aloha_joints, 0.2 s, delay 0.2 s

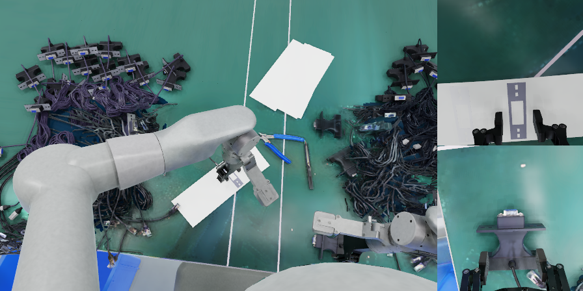R joints -4 65 -28 -125 -9 42 63, 244 -217 53, 2 25 -97, 100 -8 0, 54. L joints -66 21 93 -79 15 14 -73, 405 62 27, 0 -1 -100, -70 71 0, 36. Camera 116 67 879, 39 4 -92, 11 -99 0
[-1.148, 0.375, 1.622, -1.380, 0.268, 0.238, -1.278, 0.51, -0.065, 1.141, -0.481, -2.176, -0.152, 0.728, 1.100, 0.77]

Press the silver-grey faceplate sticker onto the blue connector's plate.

[-1.173, 0.356, 1.690, -1.344, 0.232, 0.237, -1.227, 0.50, -0.029, 1.111, -0.569, -2.128, -0.156, 0.715, 1.046, 0.76]
